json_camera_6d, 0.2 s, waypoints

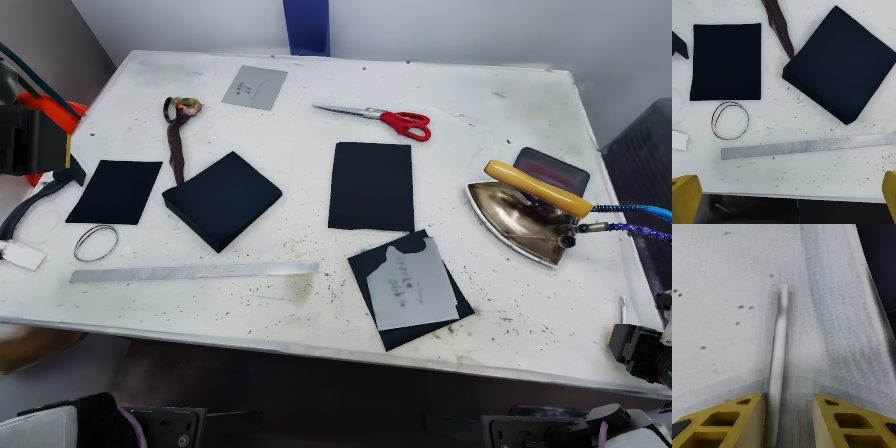R 467 177 509, 24 -10 97, 95 22 -21, 25. L -347 -75 348, 3 4 100, 100 2 -3, 94. Camera 555, -2 -48 -88
{"right": {"position": [0.467, 0.177, 0.509], "rotation": [0.186, -0.971, -0.147, 0.953, 0.215, -0.214], "gripper": 0.025}, "left": {"position": [-0.347, -0.075, 0.348], "rotation": [0.023, -0.999, 0.039, 0.999, 0.022, -0.034], "gripper": 0.094}}

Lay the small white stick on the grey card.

{"right": {"position": [0.466, 0.178, 0.508], "rotation": [0.195, -0.971, -0.135, 0.953, 0.220, -0.207], "gripper": 0.022}, "left": {"position": [-0.347, -0.075, 0.348], "rotation": [0.023, -0.999, 0.039, 0.999, 0.022, -0.034], "gripper": 0.094}}
